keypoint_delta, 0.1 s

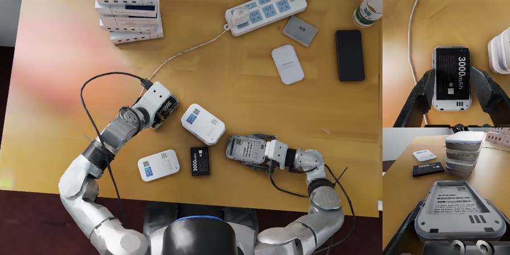R 143 1103 101, -93 30 21, 23 3 97, 62. L -84 1081 217, 38 82 43, 75 0 -66, 48. Camera 1115, 0 99 14, 100 0 0

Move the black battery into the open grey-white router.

R500500500504501517496500483 L501502499489501509509501491
